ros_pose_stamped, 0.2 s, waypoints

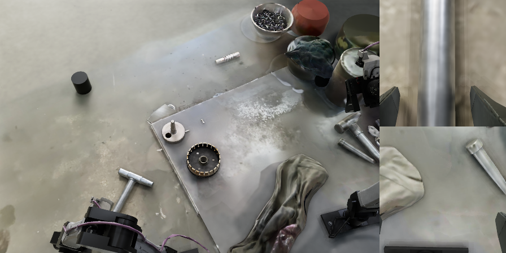R 279 -373 307, 46 2 -89, 1 -100 -2, 87. L 217 494 8, 70 -52 -49, -60 -80 1, 52. Camera -193 311 1219, 50 -13 -86, -24 -97 0
right_pose: {position: {x: 0.2794, y: -0.3726, z: 0.3069}, orientation: {x: -0.971, y: -0.004, z: -0.239, w: 0.009}}
right_gripper: {position: 0.0870}
left_pose: {position: {x: 0.2170, y: 0.4938, z: 0.0079}, orientation: {x: 0.820, y: -0.269, z: 0.479, w: 0.161}}
left_gripper: {position: 0.0521}

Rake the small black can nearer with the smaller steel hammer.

right_pose: {position: {x: 0.2795, y: -0.3726, z: 0.3070}, orientation: {x: -0.971, y: -0.004, z: -0.239, w: 0.009}}
left_pose: {position: {x: 0.2161, y: 0.4912, z: 0.0032}, orientation: {x: 0.821, y: -0.272, z: 0.472, w: 0.169}}
left_gripper: {position: 0.0478}
